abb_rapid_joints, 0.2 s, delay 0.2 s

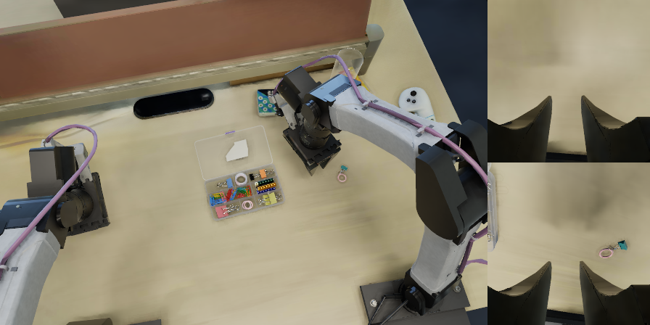R joints 26 112 81 -57 0 2, 299 -165 61, 4 1 -100, 41 -91 0, 29. L joints -3 70 48 -46 -4 -8, 241 303 109, 39 4 -92, 11 -99 0, 30. Camera 3 43 868, 38 -6 -92, -16 -99 0
T_ROB_R: MoveAbsJ [25.9,111.6,81.2,-57.4,0.5,2.0], vmax, fine, tool0;
T_ROB_R: g_MoveTo 29.3;
T_ROB_L: MoveAbsJ [-3.3,69.6,48.4,-45.9,-3.8,-8.5], vmax, fine, tool0;
T_ROB_L: g_MoveTo 30.1;

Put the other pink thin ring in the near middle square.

T_ROB_R: MoveAbsJ [16.9,107.8,75.6,-57.0,0.6,10.3], vmax, fine, tool0;
T_ROB_R: g_MoveTo 28.3;
